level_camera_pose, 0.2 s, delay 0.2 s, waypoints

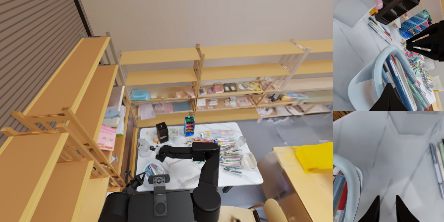R -97 1120 522, -36 92 13, 39 2 92, 19. L -202 1125 401, 52 31 79, 59 -80 -7, 0. Camera 1252, -2 74 67, 100 3 0
R476780381464592513539502592019 L449781350552531579559420493000

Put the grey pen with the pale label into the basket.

R480784400461591512529500596019 L450781350552532580559420494000
